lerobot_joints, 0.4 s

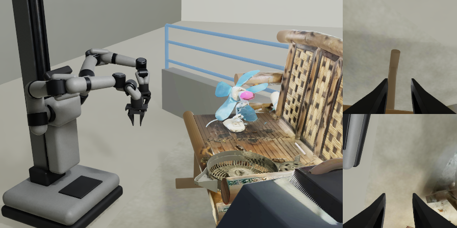R joints -104 23 -71 -91 20 37 -87, 467 42 132, -3 2 -100, 93 37 -2, 32. L joints -54 119 -44 -112 -4 -64 -67, 295 423 82, 0 0 -100, -63 78 0, 28. Torso joints 80. Base. Camera 1387 -1501 834, -40 85 -34, 90 43 0
{"right_j1.pos": -103.9, "right_j2.pos": 23.4, "right_j3.pos": -71.2, "right_j4.pos": -90.9, "right_j5.pos": 19.8, "right_j6.pos": 37.3, "right_j7.pos": -86.6, "right_grip.pos": 36, "left_j1.pos": -54.1, "left_j2.pos": 119.1, "left_j3.pos": -44.3, "left_j4.pos": -112.1, "left_j5.pos": -3.7, "left_j6.pos": -64.0, "left_j7.pos": -66.6, "left_grip.pos": 32, "t1.pos": 80.0, "forward.pos": 0.0, "left.pos": 0.0, "turn_left.pos": 0.0}

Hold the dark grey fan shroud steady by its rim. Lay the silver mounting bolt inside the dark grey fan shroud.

{"right_j1.pos": -103.9, "right_j2.pos": 23.4, "right_j3.pos": -71.2, "right_j4.pos": -90.9, "right_j5.pos": 19.8, "right_j6.pos": 37.3, "right_j7.pos": -86.6, "right_grip.pos": 36, "left_j1.pos": -54.1, "left_j2.pos": 119.1, "left_j3.pos": -44.3, "left_j4.pos": -112.1, "left_j5.pos": -3.7, "left_j6.pos": -64.0, "left_j7.pos": -66.6, "left_grip.pos": 31, "t1.pos": 80.0, "forward.pos": 20.0, "left.pos": -0.5, "turn_left.pos": -0.5}
